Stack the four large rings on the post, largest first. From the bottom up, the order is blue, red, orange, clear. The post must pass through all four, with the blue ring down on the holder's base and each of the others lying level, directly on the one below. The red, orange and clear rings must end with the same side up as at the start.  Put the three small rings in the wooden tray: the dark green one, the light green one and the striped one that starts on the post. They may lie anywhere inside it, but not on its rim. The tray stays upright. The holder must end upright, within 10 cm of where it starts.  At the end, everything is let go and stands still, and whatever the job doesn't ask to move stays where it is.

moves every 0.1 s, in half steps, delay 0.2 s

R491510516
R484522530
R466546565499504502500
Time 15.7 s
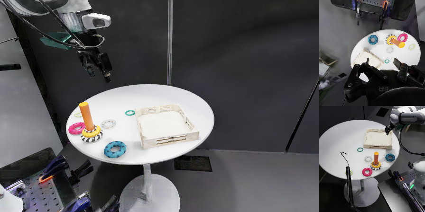C529 R445552390509599513420499560088e365461293

R450566593497508503500
R433586619495514509500
R426598633492518512500
R423602643491522514500
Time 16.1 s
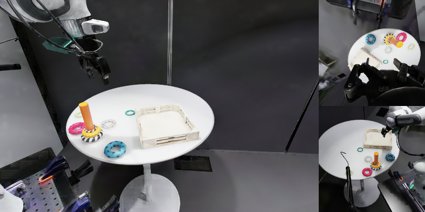C529 R437561401508599510422500562088e370459301

R423602647489524515500
R419604648488526517500
R420604646488526517500
R417604643489526515500
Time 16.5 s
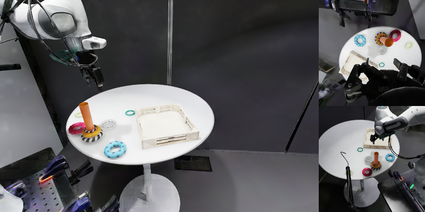C529 R426574418503600505428499569088e379458316

R413604640489526515500
R405606633487524513500
R401606627487524513500
R392606620487524513500
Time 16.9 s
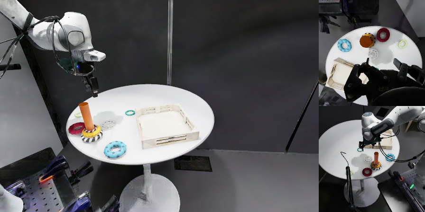C529 R411589436495600499436497577088e390463336

R386604614487526513500
R384606607487526513500
R384610602487526513500
R396614590489520509500
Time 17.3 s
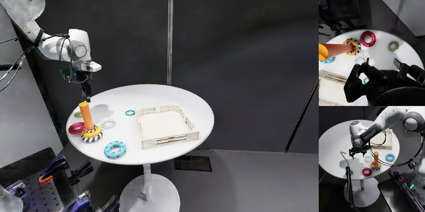C529 R390606452486599493447498585088e396475357

R409616577491516508500
R441602556495512503500
R470584540498508499500
R494552525499506497500
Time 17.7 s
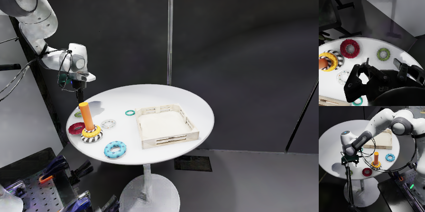C529 R375622461480598490453500588088e396486370

R507524517
R510504514
R511496510
R508496507
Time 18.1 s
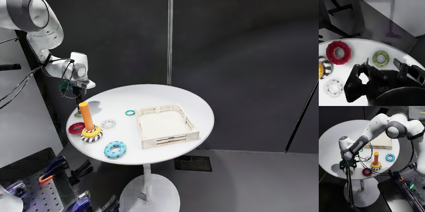C529 R375627463480597490454500589088e396492375

R506498502
hold
hold
hold
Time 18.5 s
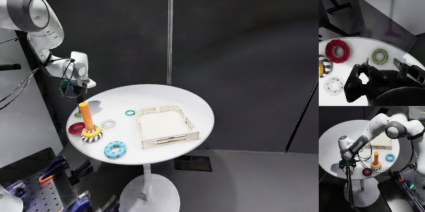C529 R375627464481598490455500589088e396492375

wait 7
R496508499
R494518500
R492528499
R492538499
R492540499
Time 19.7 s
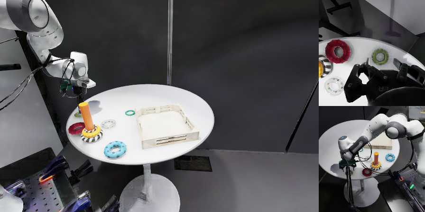C529 R375628464482598490454501589088e396492375

R492538504
R495530509
R496524511
R496518511
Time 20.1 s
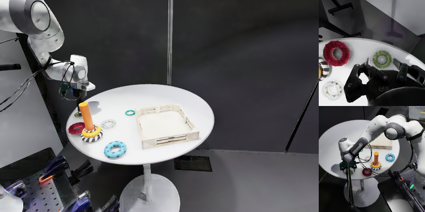C529 R374632462482598488454502589088e396494376

R497514514
R497512514
R497510514
R498510512
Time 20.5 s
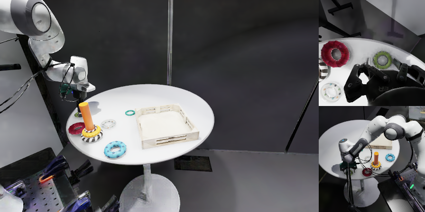C529 R374633462482598488454502589088e396495377

R498510512
R499510510
R497508508
R499504504
hold
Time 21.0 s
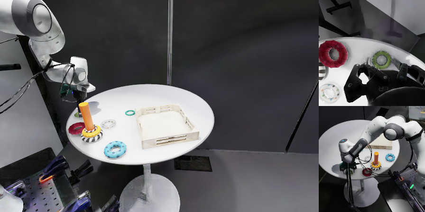C529 R374634463482598490455501589088e396495377

hold
hold
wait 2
R501498498500500500460
R501498498500500500460
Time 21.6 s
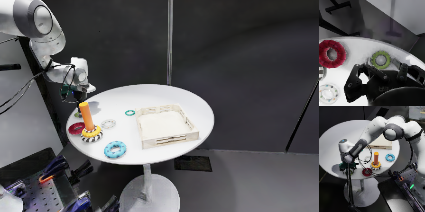C529 R374634464481598490455500589088e396496378

R501498498500500500460
R501498498500500500460
R501502492498500499460
R501502492498500499460
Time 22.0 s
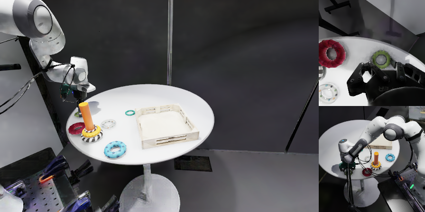C529 R374634464482598491455500589067e396496378

R499490489498500499460
R501476485
R516454484
R530432480
R575416472500506500490
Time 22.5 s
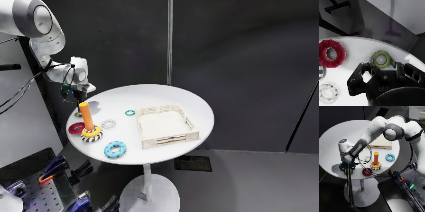C529 R374632464482598491455500589067e396494376

R613408464499512502490
R646416454499520504490
R659426447498524506490
R661438446498524506490
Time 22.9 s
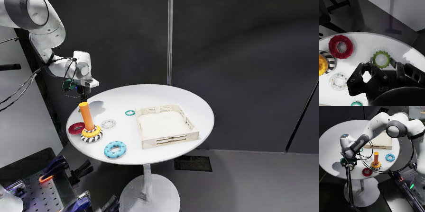C529 R388623463483598492461501592067e399489372

R656444449500524506490
R651450451500524506490
R648454454502524507490
R649460457502524507490
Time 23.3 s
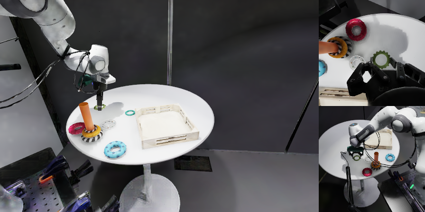C529 R416617456483598494476502597067e406484365

R651466460502524507490
R651474464502524507490
R653480471504524508490
R653492477504524508490
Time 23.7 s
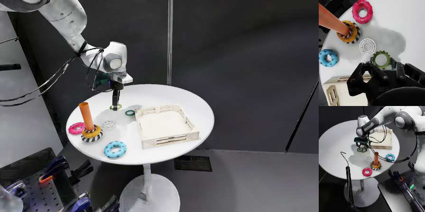C529 R445613448483599497493502600067e414483359

R655504484505524510490
R657516489505524510490
R661524492505524510490
R662532495506524508490
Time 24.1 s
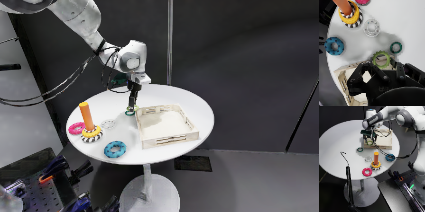C529 R467612442483599499507502600067e420486358

R663536497506524508490
R651552502506520508490
R640564504506516508490
R599574512508508509490
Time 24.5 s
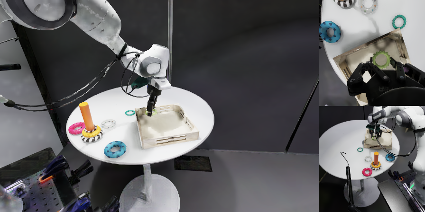C529 R492617436483599501522502597067e430495359

R563578519508502509490
R530568525508498509490
R510554527506496506490
R502530526506494506490
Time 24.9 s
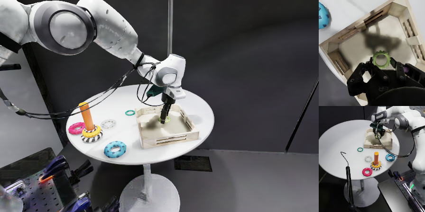C529 R505628434482598502528503596067e437507360

R501512523507494504490
R501500522507494504490
R500496519507494504490
R497496516506494506490
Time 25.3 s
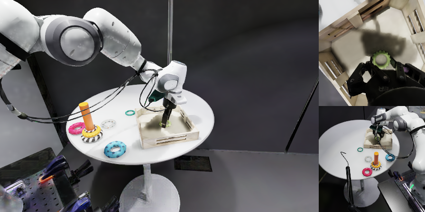C529 R506632435482598502528503596067e439512361

R495498515506494506490
R496500511506496506490
R497500508
R499500504
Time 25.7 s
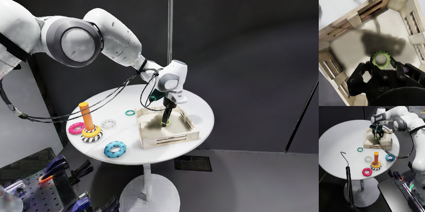C529 R506632437481598504526501597067e439513362

hold
hold
hold
hold
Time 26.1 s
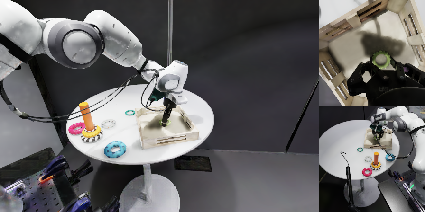C529 R506632438480598505525500597067e440514362

hold
hold
hold
hold
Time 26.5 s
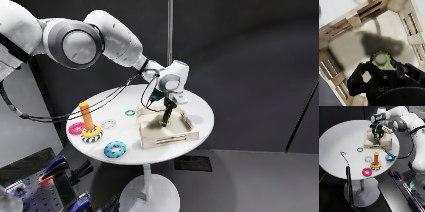C529 R506632437479598505526500597067e440514362

R497500501500500500519
R498500499500500500519
R498480499500500500519
R496460499500500500513
R468432506
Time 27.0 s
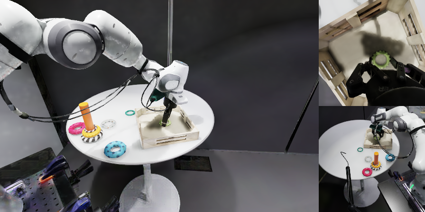C529 R506632438479598505525500597082e439513361

R439408511
R391402518
R350408520
R322424521494504498494
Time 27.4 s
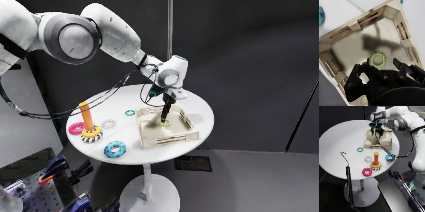C529 R501623442479597507524498597086e436507361

R312440522495506496494
R318458528496508494495
R329470534496508494500
R366494548498508493500
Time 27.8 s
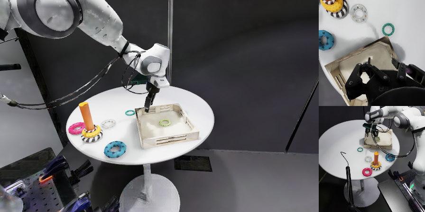C529 R475613450477597505522500597080e426495362

R401512562500508494500
R439550568500508494500
R463580572499508496500
R485592558499508496500
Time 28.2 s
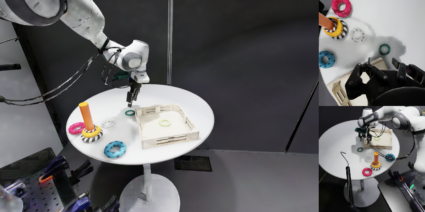C529 R455612459478597504522501598080e418492365

R499592548501508496500
R508564532502508494500
R513536523502508494500
R513512519502508494500
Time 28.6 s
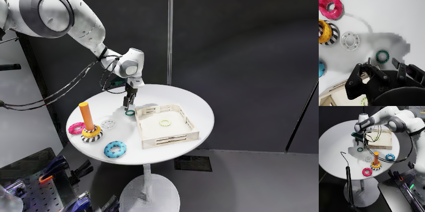C529 R451625464477597504523502597080e418498370

R511500516502506494500
R508498513502506494500
R507500511499506496500
R506504508499504496500
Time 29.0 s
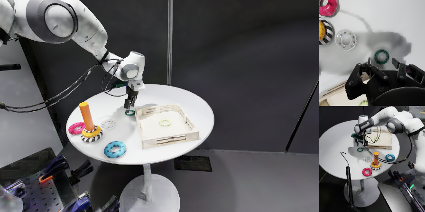C529 R452626465478597505524501597080e419500371

R504504506
R506506502
R507506498
R508504496
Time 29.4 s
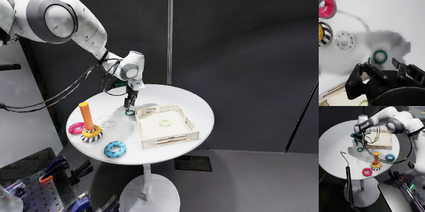C529 R452626467479598505526500597080e418500372

R505502497
hold
hold
hold
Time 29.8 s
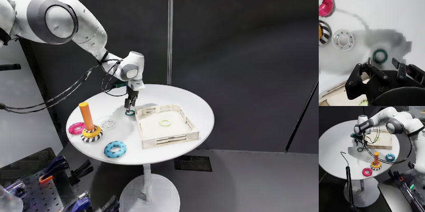C529 R453626466480598505526500597080e418501372

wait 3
R497510501
R495520503
R492530504
R494534504
R496534505
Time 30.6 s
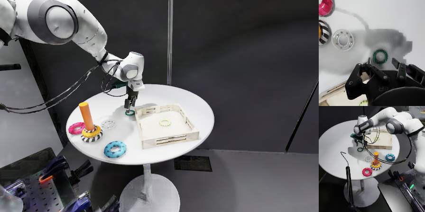C529 R452628466480598504525501597080e418502372

R496528505
R498520506
R498514506
R501506504
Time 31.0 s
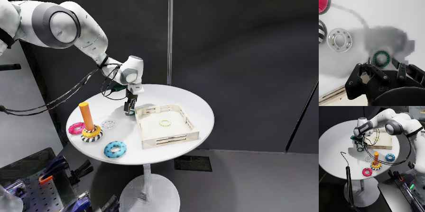C529 R451633466480598504525501597080e419504374

R501502504
hold
hold
hold
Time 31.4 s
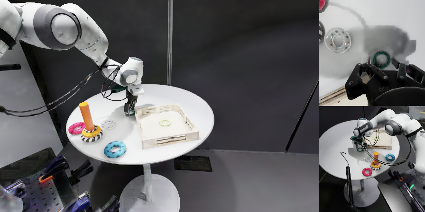C529 R451633467480598504525501597080e419505374

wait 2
R500502500502502501460
R500500500502502501460
R498500499500502500460
R498500499499500502460
R497500497499500502460
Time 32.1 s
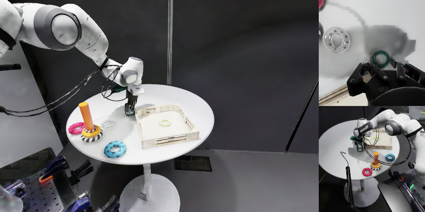C529 R452634467480598505526500597064e419505374

R497500497499500502460
R496486494499500502460
R494474492
R497448495
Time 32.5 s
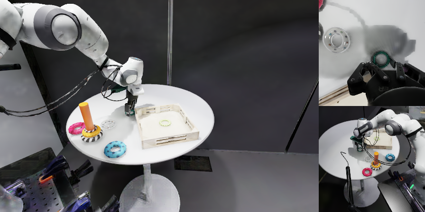C529 R452633467480598505526500597064e418504374

R501424498
R513394511
R527374522
R549384516
R566404505
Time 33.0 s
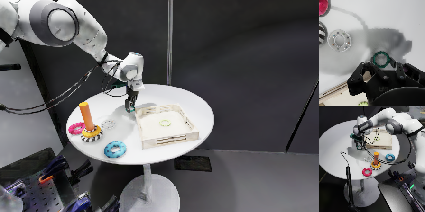C529 R454621471481598506526499597064e418502372

R592440470
R613466439
R625490409
R629500391499494502490
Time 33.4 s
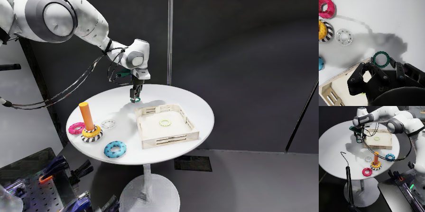C529 R465611469481598506528500596064e421500370

R625508384499492502490
R620512382499492504490
R613514382501492504490
R611516383501492504490
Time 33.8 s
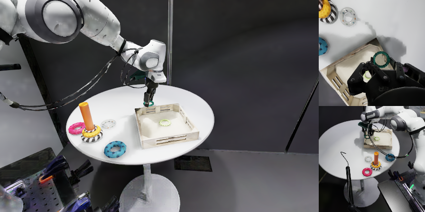C529 R487613453482598505529500596064e428500365

R610520385501492504490
R609526387501492504490
R601540401503492505490
R594554413503492505490
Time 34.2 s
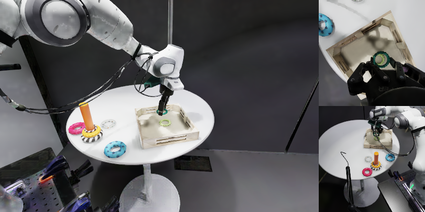C529 R506616434482598505529501596064e435502359

R565564444503494505490
R541568472503494505490
R518558496503492503490
R508548509503492503490
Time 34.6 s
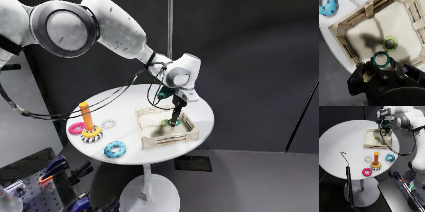C529 R518626421481598504529502596064e442509356

R504526512504494501490
R506510513504494499490
R505500510504494499490
R505496510504494499490
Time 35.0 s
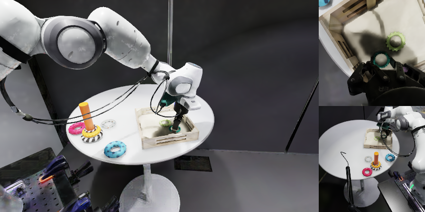C529 R518631421480598503528503596064e444513356

R504496508504494499490
R504496506504494499490
R503498505
R501500503
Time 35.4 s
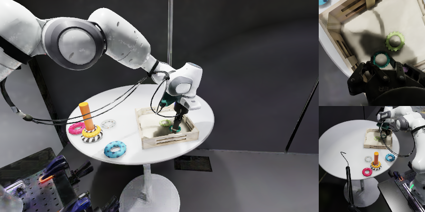C529 R519631422480598504526501596064e444513356

hold
hold
hold
hold
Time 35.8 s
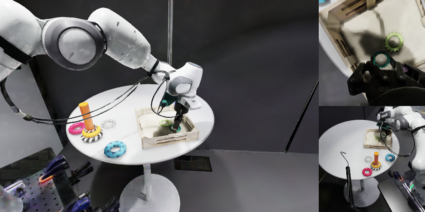C529 R519631423480598505525500597064e444513356

hold
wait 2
R500500500499502502516
R500500500499502502516
R498480499499502502516
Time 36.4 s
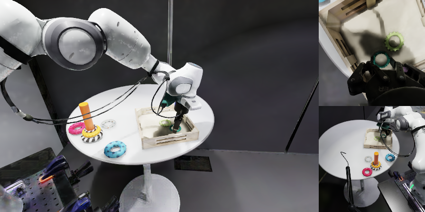C529 R519631422480598505525500597067e444513356

R496460499499500502511
R466436495501502504500
R433416486503504509500
R378414474506508519500
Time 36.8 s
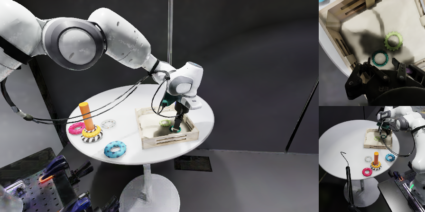C529 R520629423481598506526499597080e443511356

R331418463508512528500
R298432454510514533494
R286446448511516535494
R283456442512516534495
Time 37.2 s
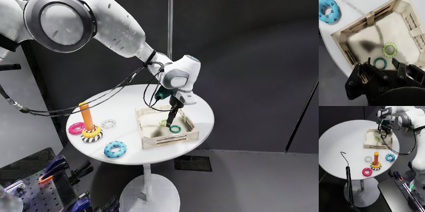C529 R504620423471595512531498595079e438499353

R284460439513516532500
R288462440513516530500
R290462441513516530500
R294462442511516529500
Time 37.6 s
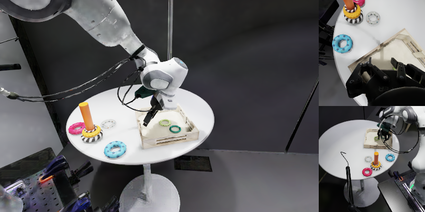C529 R476616419455587522540498592074e431485346

R296462441512516527500
R300466444512516527500
R301470446512516527500
R315484455510514520500
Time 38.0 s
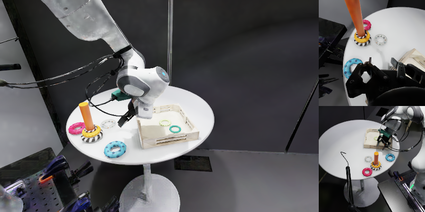C529 R447613414443575532548499588074e423476340

R329498462508510515500
R372510474502506507500
R408520484
R448512491
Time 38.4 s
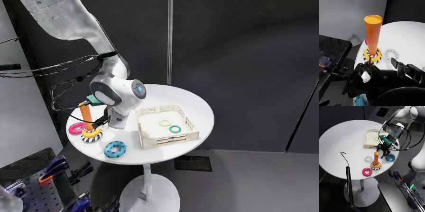C529 R422613410437566540554500584074e417471338

R472502495
R485496495
R489494496
R491494495
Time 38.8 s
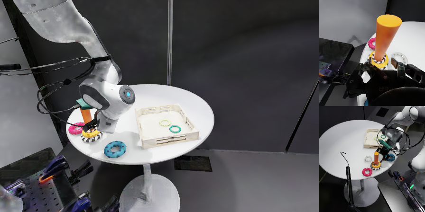C529 R417615410437566540555501584074e415470338

R493494496
R495494496
R499494497
hold
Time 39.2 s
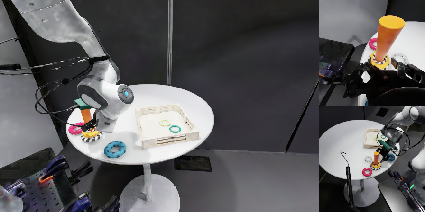C529 R415615409437567540554501584074e415470338

hold
hold
hold
hold
